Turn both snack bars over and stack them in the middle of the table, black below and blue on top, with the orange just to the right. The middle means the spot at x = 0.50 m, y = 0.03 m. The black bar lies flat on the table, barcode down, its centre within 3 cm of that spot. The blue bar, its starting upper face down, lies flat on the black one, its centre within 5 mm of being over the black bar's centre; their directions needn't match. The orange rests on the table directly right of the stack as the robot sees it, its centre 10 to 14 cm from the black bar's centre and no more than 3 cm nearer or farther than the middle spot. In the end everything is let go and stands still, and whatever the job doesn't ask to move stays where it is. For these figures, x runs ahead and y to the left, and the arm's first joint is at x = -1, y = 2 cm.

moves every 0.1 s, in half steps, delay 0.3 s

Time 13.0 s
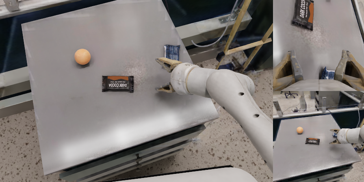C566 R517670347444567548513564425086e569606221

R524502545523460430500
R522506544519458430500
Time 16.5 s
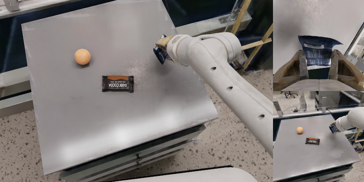C566 R521667367462575554557565450049e568607237

R476498496465522573490
R479502494461520570490
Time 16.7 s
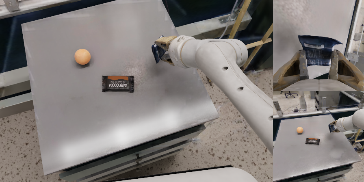C566 R518665366448567553531573439049e571609236

R480506496457516570490
R482506496455512570490
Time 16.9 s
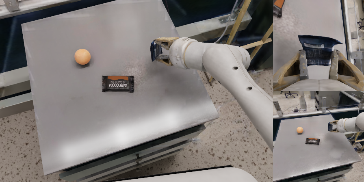C566 R515664365436558551506570429049e574611236

R484512498451506567490
R484514496449502565490
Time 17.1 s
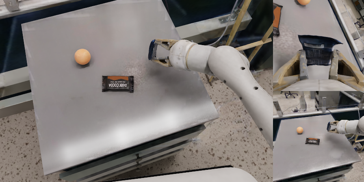C566 R511664364423544547480553417049e579617239

R488524499459498550490
R490532499468496537490
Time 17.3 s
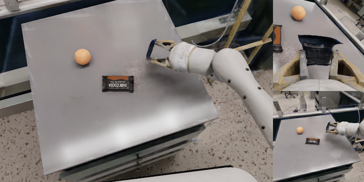C566 R509665363415532542467531411049e583622242

R496520502482498520490
R500506502495500506490
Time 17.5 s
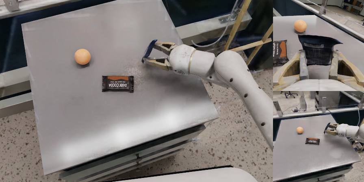C566 R507667363410521537464510407049e587628246

R502496500
R502496500
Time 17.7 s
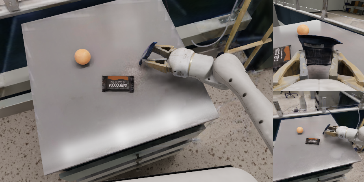C566 R507669363408517535464501407048e589631248

hold
hold
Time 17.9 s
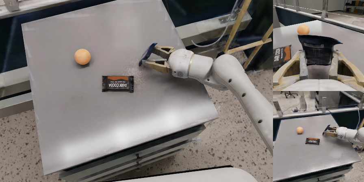C566 R507670363408516535464499407048e589632249

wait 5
R500512500
R502524502
R502526500498500500514
R500518500498500502505
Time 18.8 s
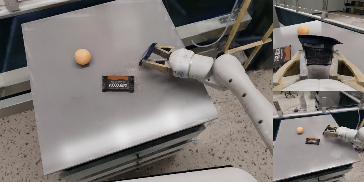C566 R507669363408516535464500407048e589632248

R509512495498500498500
R519514492497500494500
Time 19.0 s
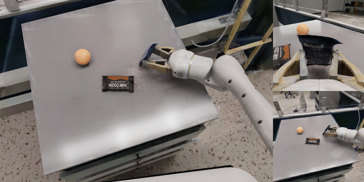C566 R507671363408516535464500407049e590633249

R529520489495500487500
R531522487493500485500
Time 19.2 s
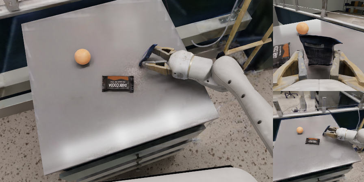C566 R507673363408516535464500407054e590633249

R527526487493500485500
R525530486493500485500
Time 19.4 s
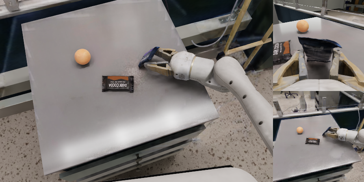C566 R510674362409520535464500407053e590632247

R521534488493500487500
R517532492495500487500
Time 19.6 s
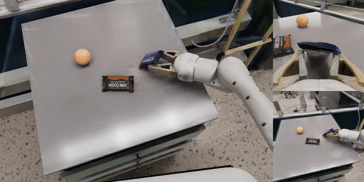C566 R514677361410526535464500407053e589630246

R519522490497498492527
R523512488498498498527
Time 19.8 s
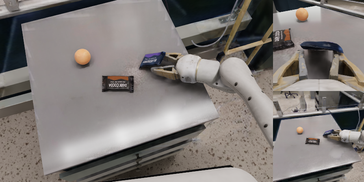C566 R516680360411531535463499407053e588628245

R531506487498500500539
R540504486498502500525
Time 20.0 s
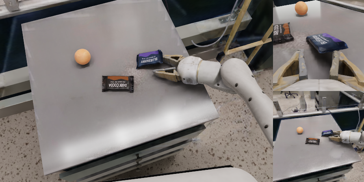C566 R517682359412534534464499407059e588628245

R542494486500500500513
R540488486
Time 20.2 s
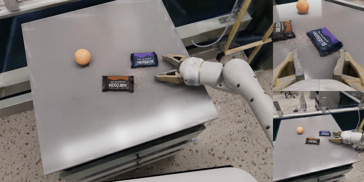C566 R520682357412534533464499407090e588628244

R529474491
R521462492
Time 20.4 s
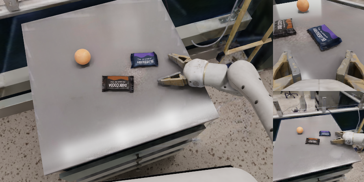C566 R524682356412534533464499407102e589628242

R500458502499500488494
R485464509498498476494
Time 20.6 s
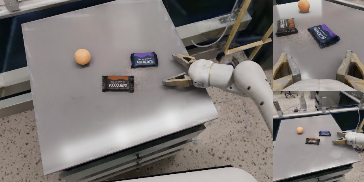C566 R526680355412534533465499406102e589627241

R469472511496492457489
R469482513495490445492
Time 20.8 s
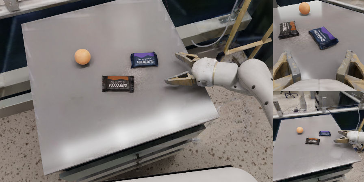C566 R529676355413537534464499407101e587624240

R464482515496486443488
R464484515496486443492
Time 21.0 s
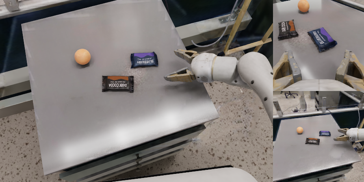C566 R527674355417546532465502406096e584621240

R462490516494484443492
R460492516491482445495
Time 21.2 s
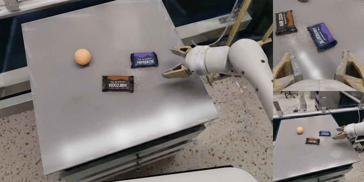C566 R523673357430566526471507405087e576614244

R460498516489482447500
R462502516487482446500
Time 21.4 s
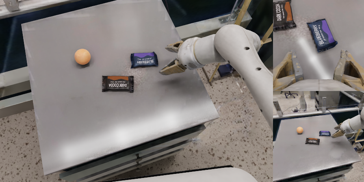C566 R521672358444580521477510403081e570611249

R464506515485480446500
R466510515483480448500
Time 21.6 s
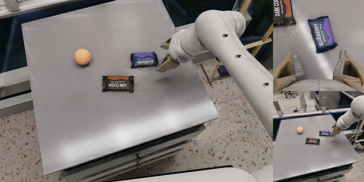C566 R518672360460591515485509402079e564610256

R467520513486484458500
R471526513487488469500
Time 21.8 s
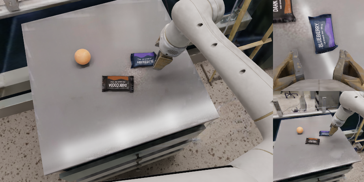C566 R515672361478597508493506400078e557610264

R485518507492494483500
R491510505e481496510
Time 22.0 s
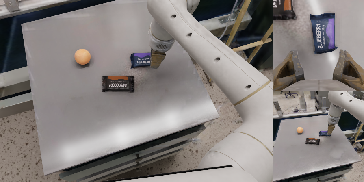C566 R512673362494600502500502400078e551611271

R504502500e492492497
hold
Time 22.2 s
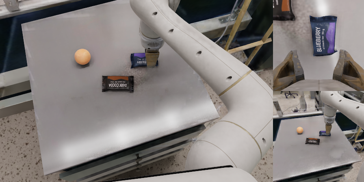C566 R511674363499600499503499400078e548611275

hold
hold
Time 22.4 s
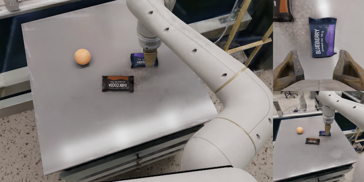C566 R510675363501600498503498400078e546611276

hold
R487520511500494500494
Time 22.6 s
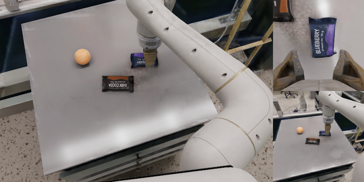C566 R511675363501600498503498400078e546611276

R474538521500486500494
R478550518500490500493
R485550509
R496534504e488496503
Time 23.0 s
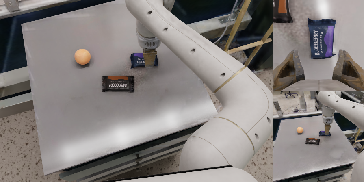C566 R508678365501600499507499400073e545612278

R500522502e486492501
R500506500500498500494
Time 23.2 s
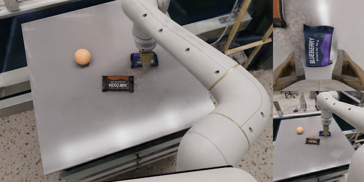C566 R507682366500600499509499400070e544612279

R500500500500498500494
R500498500500500500488
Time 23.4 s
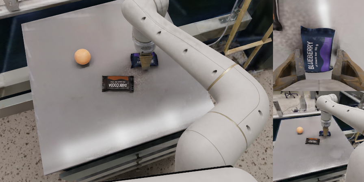C566 R506686367501600499509498400069e543612279

R502498500500502500488
R502500500500502500488
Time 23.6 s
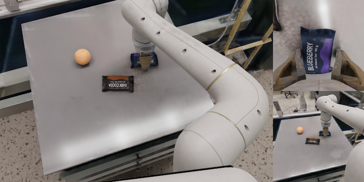C566 R506686367501600498510498400064e543612279

R500500502500500500488
R500500502500500500488
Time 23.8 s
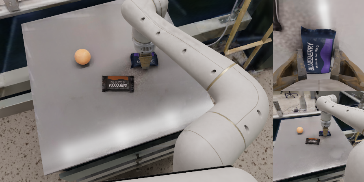C566 R506686367501600498509498400058e543612279

R500500500500500500488
R500500500500500500494
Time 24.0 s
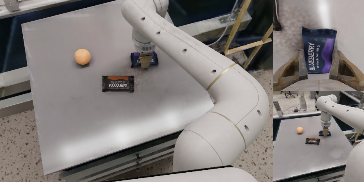C566 R507686367501600498509498400050e543612279

R500500500500500500494
R491482491500490500494
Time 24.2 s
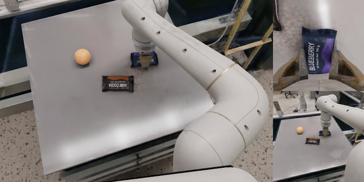C566 R506686367501600498509498400050e543612279

R484466482500480500504
R472462475502442500500
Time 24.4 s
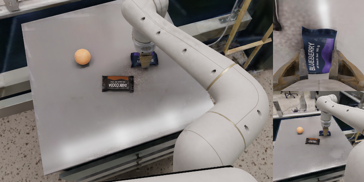C566 R506686367501600498509498400050e543612279

R469470471500406500500
R469480469500396500500
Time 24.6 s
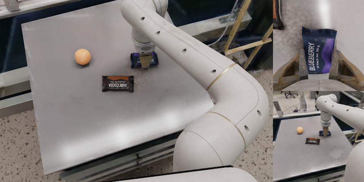C566 R505683365501600498516498401050e543611278

R473484471500396500500
R471488469500394500500e500486478
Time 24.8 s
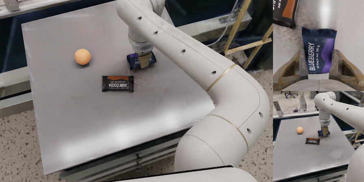C566 R502680362502600498549498413050e543610277

R469490467500394500500e498484478
R467490467502396500500
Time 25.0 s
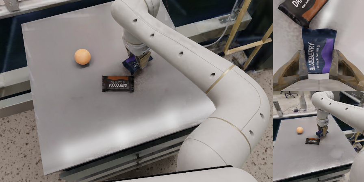C566 R499679360502600499572498431050e543610276

R467492467502396502500
R469496467500394500500
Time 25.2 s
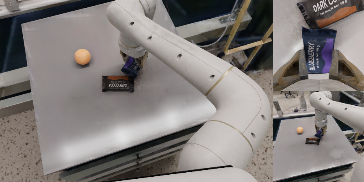C566 R496678357502600499593497465050e543609274

R471496469500394500500
R473500469500394500500
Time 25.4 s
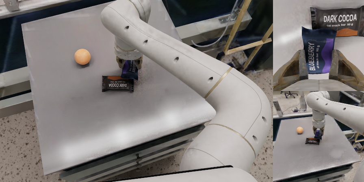C566 R493677354502600501600498503050e543608273

R475502471500396500500
R477504474500396500500
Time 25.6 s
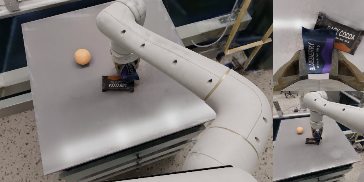C566 R488677350501600501586498551050e544608272

R477506474500396500500e497492490
R482510478502432500500e495490487
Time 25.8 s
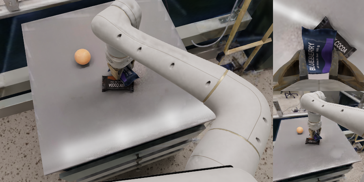C566 R486678347501600502560498580050e544608271

R483510484502466500500
R493506491500484500500
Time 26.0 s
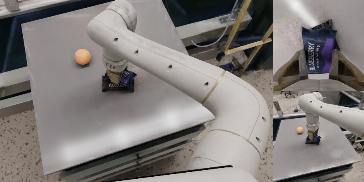C566 R483679344500600501524499597050e544607271

R494502495
hold
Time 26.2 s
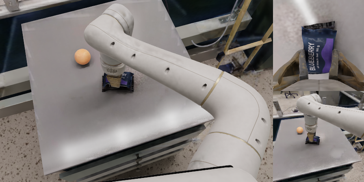C566 R482679343500600502514498599050e544607270

hold
R498508496
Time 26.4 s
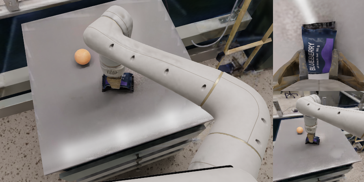C566 R482680342500600502509498600050e544607270

R499516494
R500514496
R502510498
